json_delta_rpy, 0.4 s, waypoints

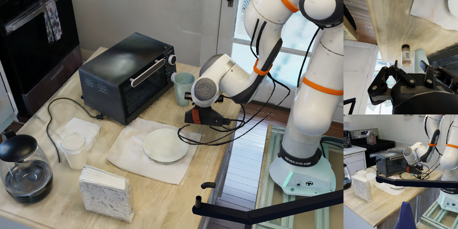R 364 -181 111, 13 -70 -70, 98 18 0, 77. Camera 153 940 1038, 22 -72 -66, -96 -30 1

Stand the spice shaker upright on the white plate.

{"arm": {"position": {"x": 6.2, "y": -30.5, "z": -31.9}, "rotation": {"roll": -0.1, "pitch": 0.2, "yaw": 0.2}, "grip": 0.87}}
